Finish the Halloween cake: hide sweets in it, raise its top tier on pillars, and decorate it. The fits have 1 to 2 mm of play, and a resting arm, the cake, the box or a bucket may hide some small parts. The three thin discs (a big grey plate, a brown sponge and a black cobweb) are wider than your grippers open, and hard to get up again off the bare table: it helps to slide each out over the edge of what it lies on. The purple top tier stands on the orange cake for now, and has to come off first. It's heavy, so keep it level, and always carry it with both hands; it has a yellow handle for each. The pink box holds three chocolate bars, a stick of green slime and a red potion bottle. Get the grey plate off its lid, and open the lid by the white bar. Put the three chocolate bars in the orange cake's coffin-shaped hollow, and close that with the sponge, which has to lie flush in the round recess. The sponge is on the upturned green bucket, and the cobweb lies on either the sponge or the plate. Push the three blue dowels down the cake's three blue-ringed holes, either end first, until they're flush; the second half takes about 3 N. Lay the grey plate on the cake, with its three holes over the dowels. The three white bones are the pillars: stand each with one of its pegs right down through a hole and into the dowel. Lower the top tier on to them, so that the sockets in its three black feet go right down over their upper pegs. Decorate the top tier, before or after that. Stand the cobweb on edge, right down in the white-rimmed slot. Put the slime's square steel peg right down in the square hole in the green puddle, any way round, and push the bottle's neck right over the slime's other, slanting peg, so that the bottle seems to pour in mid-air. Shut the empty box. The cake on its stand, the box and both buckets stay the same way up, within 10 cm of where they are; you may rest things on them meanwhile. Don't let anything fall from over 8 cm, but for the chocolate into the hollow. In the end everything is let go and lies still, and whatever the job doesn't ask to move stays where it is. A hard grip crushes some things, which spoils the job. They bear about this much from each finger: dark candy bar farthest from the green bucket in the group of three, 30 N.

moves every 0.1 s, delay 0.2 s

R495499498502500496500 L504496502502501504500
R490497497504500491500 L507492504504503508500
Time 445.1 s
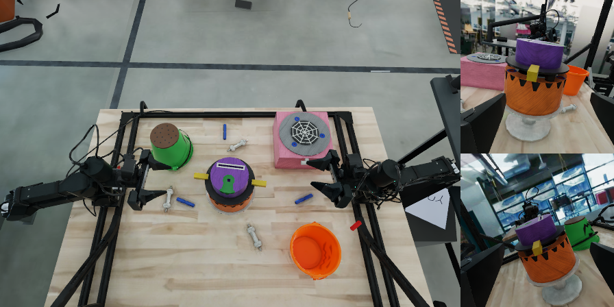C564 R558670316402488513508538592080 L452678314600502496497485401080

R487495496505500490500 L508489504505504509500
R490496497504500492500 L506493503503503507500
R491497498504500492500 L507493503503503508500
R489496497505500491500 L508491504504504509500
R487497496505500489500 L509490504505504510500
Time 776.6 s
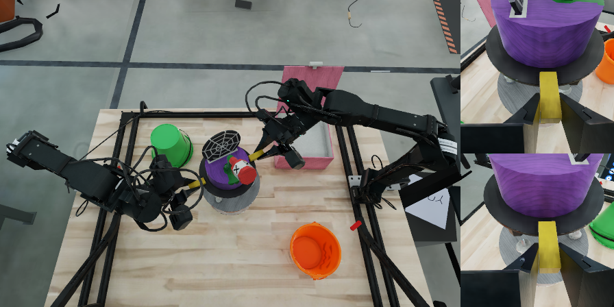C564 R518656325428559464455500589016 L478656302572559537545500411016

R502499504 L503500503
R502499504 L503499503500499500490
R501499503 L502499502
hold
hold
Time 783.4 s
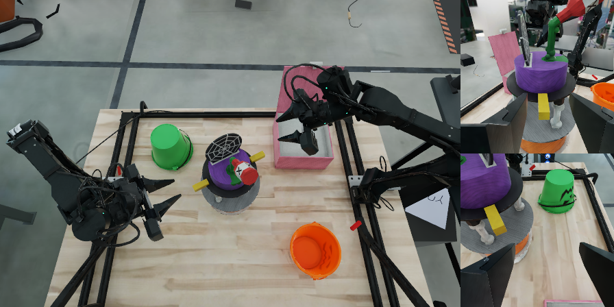C564 R536654345420560502504501600059 L467646296588514546546500411039

R507498512500510499500 L495491498504500492500
R507498512499510500500 L497495499502500496500
R508498513499510500500
R508496514500511500500
R507497513500510499500
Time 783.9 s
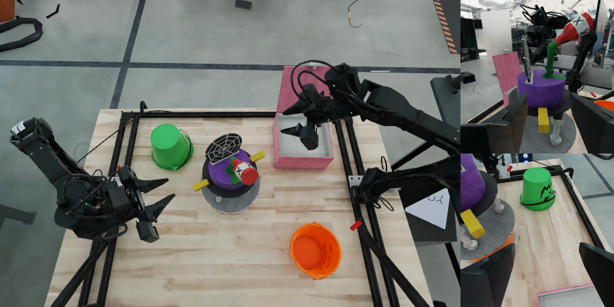C564 R540652351422561516521502598059 L464643296589502546546501411039

R508498512499510499500
R508498512499511500500
R509497514500512500500
R508497513500511500500
R508497513500510500500
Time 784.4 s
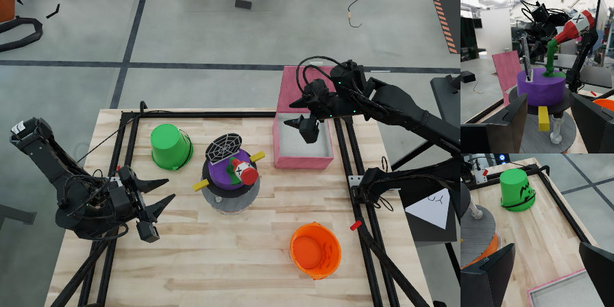C564 R544651357427561530539502592059 L464642296589502546546500411039

R508497512499510499500
R508497513499511499500
R508498513499510500500
R508497513500510500500
R508498513500511499500
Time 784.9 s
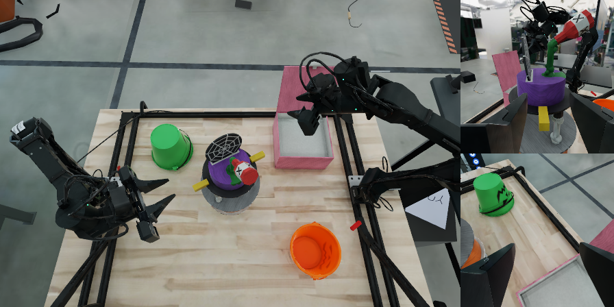C564 R548649363434562542555502584059 L464642296589502546546500411039

R508497513500511499500
R508498513499510500500
R508498512499510500500
R508497512499511500500
R509497513500511499500
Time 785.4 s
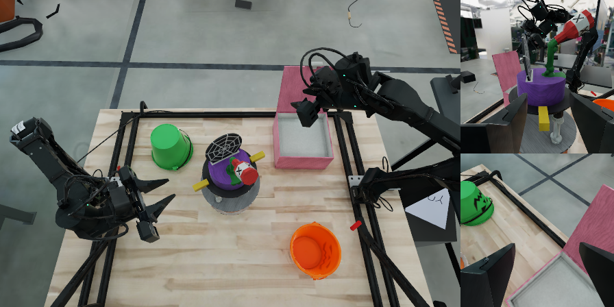C564 R552648368442563552568502573059 L464642296589502546546500411039

R508498513500510499500
R508498513499510500500
R508497512499511500500
R509497513499511500500
R508498511500510499500
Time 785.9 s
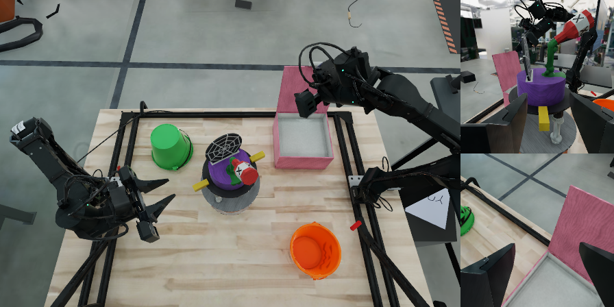C564 R557646374453563561581502559059 L464642296589502546546500411039

R508498512500510499500
R508497512500511499500
R509496513499511500500
R508497512499510500500
R508498512500510500500
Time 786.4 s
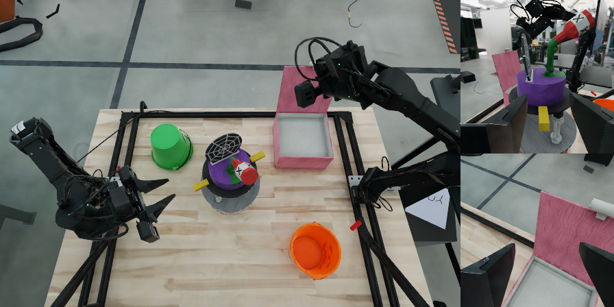C564 R561645380466564569590501544059 L464642296589502546546500411039

R508499512500511500500
R508498512500510500500
R507498511499509500500
R504499507499506499500
R504499506500506499500
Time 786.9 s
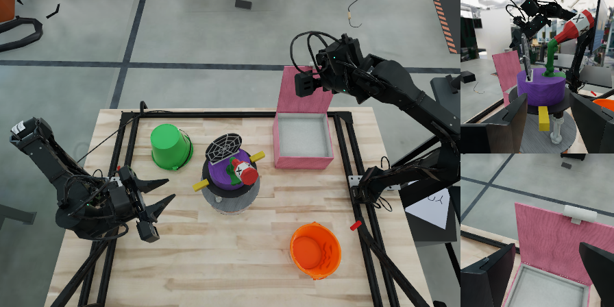C564 R565644385478564573596501528059 L464642296589502546546500411039

R504499507500506500500
R505499508500507500500
R505499507500507500500
R505500506500506500500
R504500506499505500500
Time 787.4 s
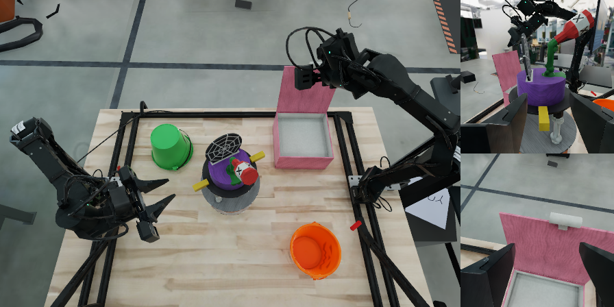C564 R567643388486565575598500517059 L464642296589502546546500411039

R503500505499505500500
R502500503
R501500503500503500500
R502500504500503500500
R502501504500504499500
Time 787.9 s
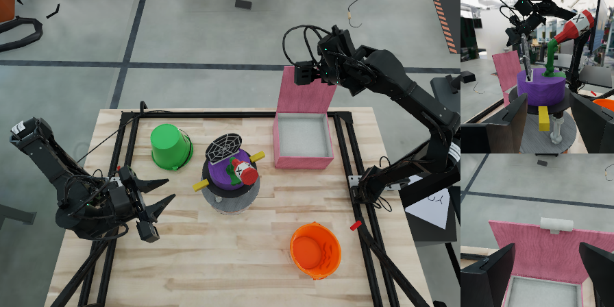C564 R568643390491565575599501511059 L464642296589502546546500411039

R502501505500504500500
R503500505500505500500
R503500504500504500500
R503500504500504500500
R502501505499504499500
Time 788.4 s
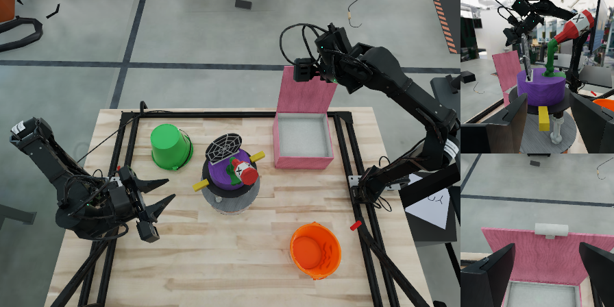C564 R569643392497565576600500503059 L464642296589502546546500411039

R502500505499505500500
R503500504500505500500
R502500502
hold
hold
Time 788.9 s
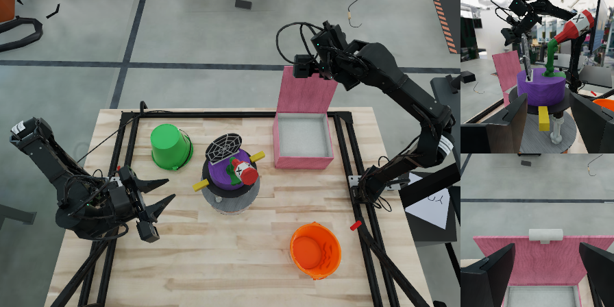C564 R570643394503565576600500497059 L464642296589502546546500411039

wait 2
R500503504
R500506507
R500507508
R499506507
R499505506
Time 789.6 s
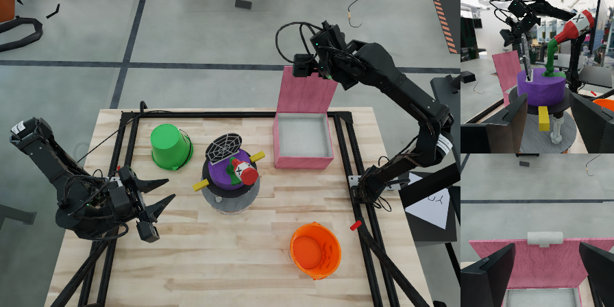C564 R570644396503565576600500496059 L464642296589502546546500411039

R500505506
R500504505
R500504505
R500504504
R500503504
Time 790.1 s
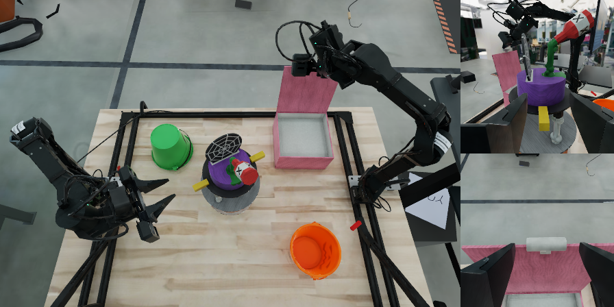C564 R570646399503565576600500496059 L464642296589502546546500411039

R499503503
R500502503
R500503504
R500503504
R499504504
